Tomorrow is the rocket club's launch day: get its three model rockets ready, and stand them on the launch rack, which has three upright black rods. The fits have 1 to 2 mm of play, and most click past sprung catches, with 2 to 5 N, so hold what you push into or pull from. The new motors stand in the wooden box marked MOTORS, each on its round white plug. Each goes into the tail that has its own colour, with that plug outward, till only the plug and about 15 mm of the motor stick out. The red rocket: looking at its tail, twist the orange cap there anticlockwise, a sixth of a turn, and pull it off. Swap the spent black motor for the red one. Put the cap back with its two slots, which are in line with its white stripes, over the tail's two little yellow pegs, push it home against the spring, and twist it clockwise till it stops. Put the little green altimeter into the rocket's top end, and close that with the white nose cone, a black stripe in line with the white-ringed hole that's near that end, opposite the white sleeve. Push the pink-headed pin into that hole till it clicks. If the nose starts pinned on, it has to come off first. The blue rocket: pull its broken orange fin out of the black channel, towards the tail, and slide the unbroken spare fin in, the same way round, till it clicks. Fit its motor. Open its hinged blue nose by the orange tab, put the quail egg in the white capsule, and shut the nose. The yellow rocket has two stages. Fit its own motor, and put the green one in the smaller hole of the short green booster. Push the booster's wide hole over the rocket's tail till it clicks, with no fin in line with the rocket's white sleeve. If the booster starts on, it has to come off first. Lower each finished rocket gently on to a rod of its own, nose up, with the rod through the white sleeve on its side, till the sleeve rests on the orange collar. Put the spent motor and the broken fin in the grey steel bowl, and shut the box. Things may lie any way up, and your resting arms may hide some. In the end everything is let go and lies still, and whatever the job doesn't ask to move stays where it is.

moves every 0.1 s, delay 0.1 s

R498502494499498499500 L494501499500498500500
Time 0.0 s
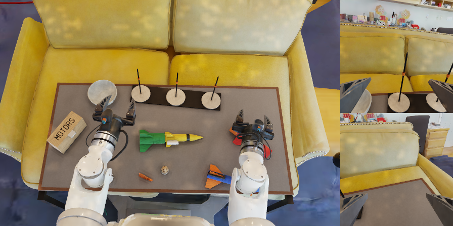C566 R578775373522536590597503475081e551761229 L454759381519518596598491482080e426759233

R497505489498495498500 L488502498500496499500
R495510477494490496500 L472499495499492498500
R494512468491485494500 L459495494498488498500
R492512461489480492500 L446487494497485498500
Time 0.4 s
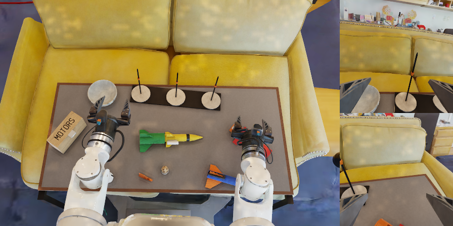C566 R575777368516540590599500483081e554759225 L448760380514519597599490488080e428758231

R492513457488477490500 L439481493497483497500
R492512458487475490492 L435475492497482497492
R492512459486475490492 L436473492497482496492
R494511462486475489489 L435472491497481497487
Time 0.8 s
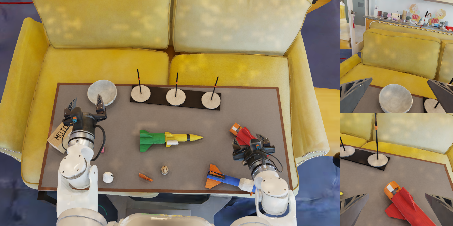C566 R570783350489557581597487522076e576744212 L421753378489525596598486515075e433760234

R493511463486475490493 L435473489496480497490
R494511465487475490490 L440478486494480497486
R494512466487475490493 L445481485494480497491e498506544
R495515467486475489490 L456490484494481497487e477499529
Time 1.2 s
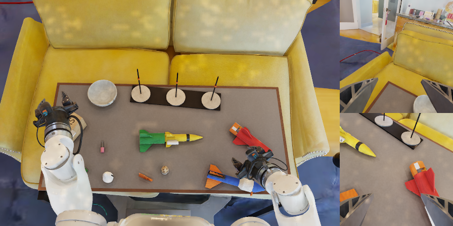C566 R565787335471574560579483559063e594728214 L395745374463535586588485544058e438764248

R495515469486475490493 L465497484492482498491
R495517470487475490494 L480513482491483498487
R496519472487475490500 L490521482491484497491
R496521476488479492500 L507537483491486496495e514502500
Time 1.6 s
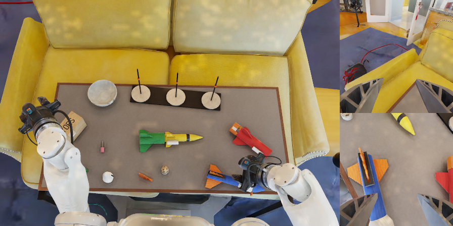C566 R562794322465588531549489586054e608714225 L381746366442545568572489569042e434764257

R497521482490482493500 L519544485493489498500e515502488
R498517489493488495500 L531555486492492499500
R500513494496493496500 L537558487493493498500
R500507497498497498500 L541559490494495498500
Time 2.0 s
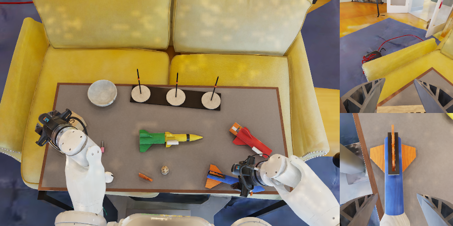C566 R560801316468594512528497596053e615705240 L387764359433553552559495581040e441765253

R500502499 L542558491495496499500
L538550493496497499500e532498486
L533543495497499499500e535497490
L523530496498499498500
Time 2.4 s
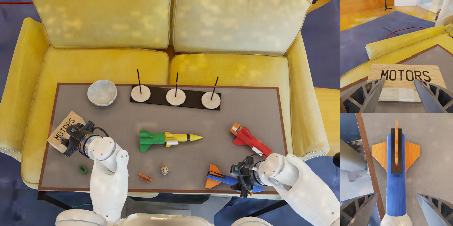C566 R560802315469594510527498596053e615703243 L402784355430555545553499585040e450765246

L514520496
L506508499
L503504499e507499499
Le507499500
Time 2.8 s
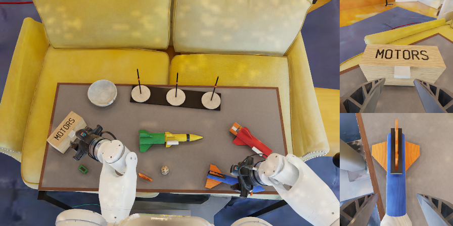C566 R560802316469594510527498596053e615703243 L407791354430557544553499585040e455764244

L500502499
hold
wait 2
L498502502
L495503505
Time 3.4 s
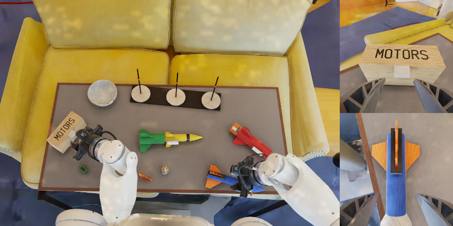C566 R560802316469594510527498596053e615703243 L407792354431557544553499585040e456764245

L493503507
L492504507
L493503506
L494502506e504500504
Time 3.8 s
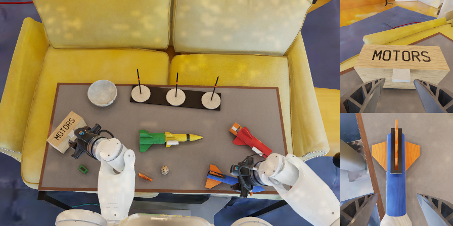C566 R560802316469594510527498596053e615703243 L405793356431557543553500585040e455764246

L496501505e505500503
L496503503
L495503504
L495502504
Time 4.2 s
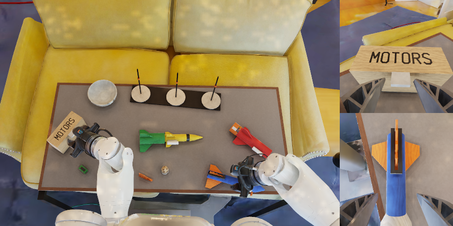C566 R560802316469594510527498596053e615703243 L403795357431557543553500585040e456764247

L497500503500500501495
L499499502500500501495
L500499501501500500495
L500498501501500500495
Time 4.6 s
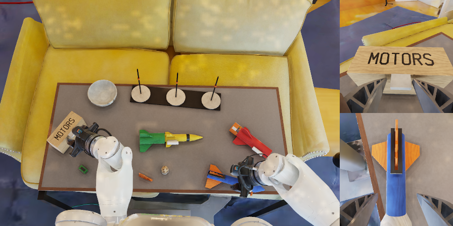C566 R560802316469594510527498596053e615703243 L402796358430557543553501585035e455765248

L500498501501500500495
L500499501500500500495
L500499501500500500495
L500500501500500500495
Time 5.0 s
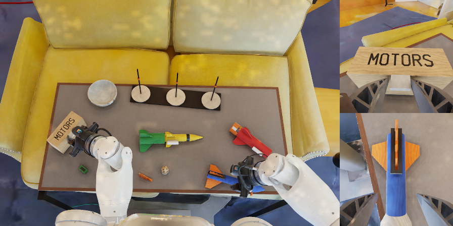C566 R560802316469594510527498596053e615703243 L402795358430557544553500585028e455765248

L500500500500500500495
L500500500500500500495
L500500500500500500495
L500500500500500500495
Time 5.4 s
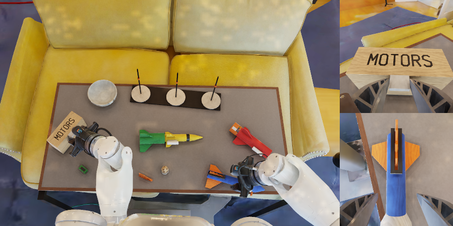C566 R560802316469594510527498596053e615703243 L402795358430557544553500585026e455765248

L500500500500500500508
hold
hold
hold
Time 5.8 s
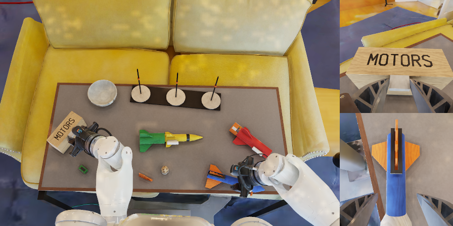C566 R560802316469594510527498596053e615703243 L402795358430557544553500585026e455765248

L498495501
L496490502
L491484504
L488480506
L485480508
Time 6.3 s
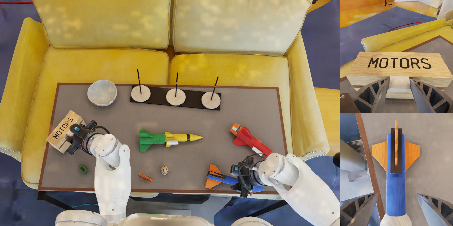C566 R560802316469594510527498596053e615703243 L400791360431557544554500584026e455765250

L484482509
L482486510
L481488510
L480492511
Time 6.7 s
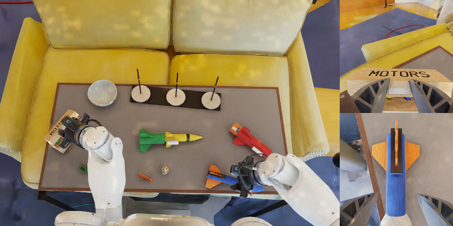C566 R560802316469594510527498596053e615703243 L394785363431557544553500585026e453765256

L480495511
L480499511
L482502510
L488503506
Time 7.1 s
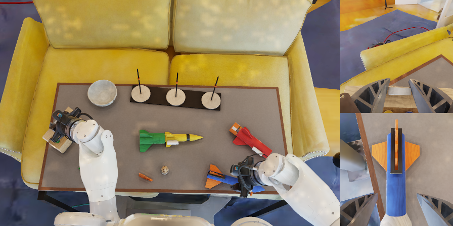C566 R560802316469594510527498596053e615703243 L386783368430557544553500585026e449765262

L491505505
L491506505
L492507505
L494506503
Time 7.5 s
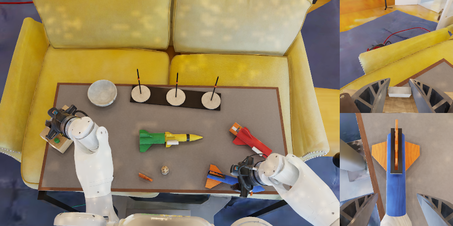C566 R560802316469594510527498596053e615703243 L382784371430556544553500585026e447765264

L496506503
L496507503
L497506502
L498506502
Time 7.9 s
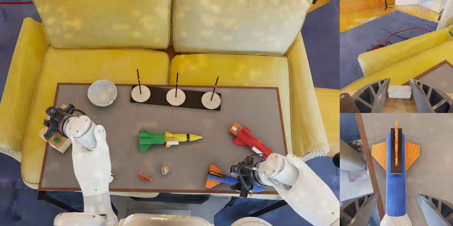C566 R560802316469594510527498596053e615703243 L380785372430556544553500585026e445765266

L497506502
L499505501
L501504500
L501503500
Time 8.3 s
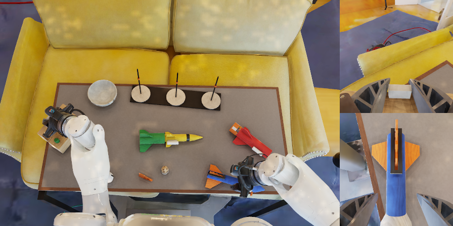C566 R560802316469594510527498596053e615703243 L379786373430556544553500585026e444765266

L501503500
L501503500
L501503500
L501503500
L501503500
L501503500500500500516
L501502500500501500516
L501499500500501500510
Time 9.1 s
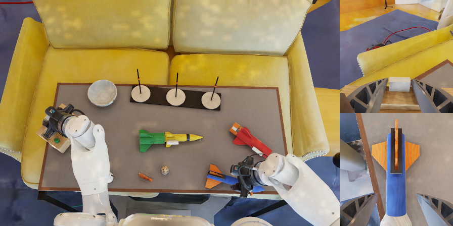C566 R560802316469594510527498596053e615703243 L379787373430557544553500585036e444765266

L500498500
L499498500
hold
hold
R500499500498500501500 L504496497
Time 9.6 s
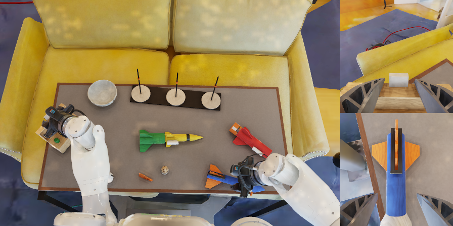C566 R560802316469594510527498596053e616702244 L379787373431557544554500584041e444765265

R500499500496500501500 L508493495
R502499501492500501500 L515490490500501500500
R502499501488500503500 L518488486499503500500
R505499503490500501500 L516492481498512499500
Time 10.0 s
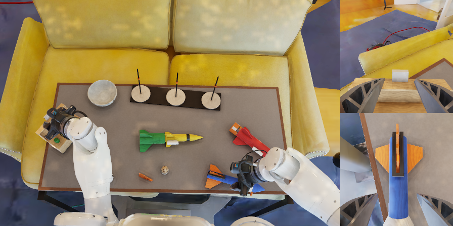C566 R559801316465594502526508596053e616696252 L383783370431557545554500584041e445765262

R506501501493500500500 L513497478498520498500
R502501499496500500500 L507500477497524499500e455491439
L508502481496527500500e441480439
L506505485495529501496
